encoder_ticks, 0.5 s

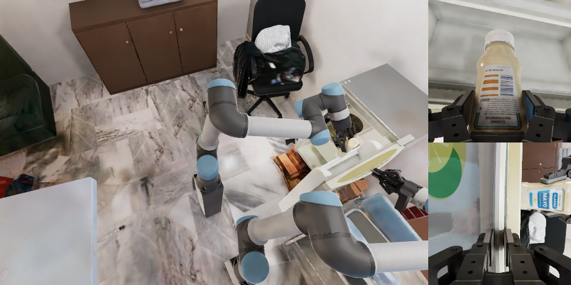R joints -201 -64 65 -51 -37 -224, 640 -146 267, -7 88 -47, 0 47 88, 11. L joints -201 -80 91 -131 -125 -137, 601 9 286, 18 -68 -71, 96 27 -2, 49. Camera -158 -186 1177, 20 45 -87, 91 -41 0
-242,1314,2788,1468,1623,-500,11,-238,1140,3082,560,628,487,49

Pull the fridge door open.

-246,1315,2786,1470,1624,-502,0,-245,1143,3084,552,631,481,9
